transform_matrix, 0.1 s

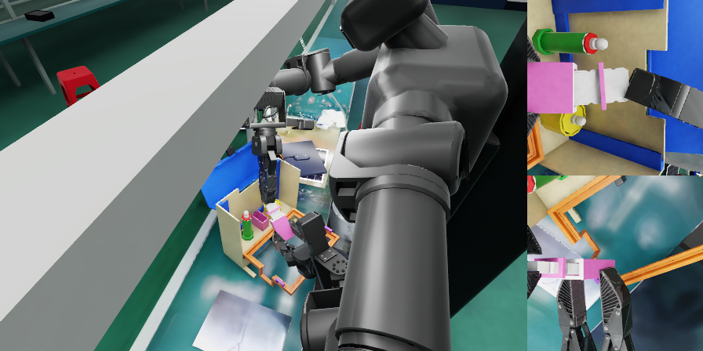R 233 87 241, -27 52 -81, -62 55 56, 15. L 177 115 166, 69 -58 -44, -59 -80 14, 40. Camera 47 545 788, 29 -67 -69, -92 -40 0
right matrix: -0.738 -0.620 -0.268 0.233 -0.652 0.552 0.519 0.087 -0.174 0.558 -0.812 0.241; gripper: 0.015
left matrix: 0.427 -0.585 0.689 0.177 -0.160 -0.799 -0.580 0.115 0.890 0.137 -0.435 0.166; gripper: 0.040

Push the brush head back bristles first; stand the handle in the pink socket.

right matrix: -0.737 -0.621 -0.267 0.232 -0.653 0.551 0.520 0.086 -0.176 0.558 -0.811 0.240; gripper: 0.014
left matrix: 0.426 -0.585 0.690 0.177 -0.158 -0.799 -0.580 0.115 0.891 0.138 -0.433 0.166; gripper: 0.028
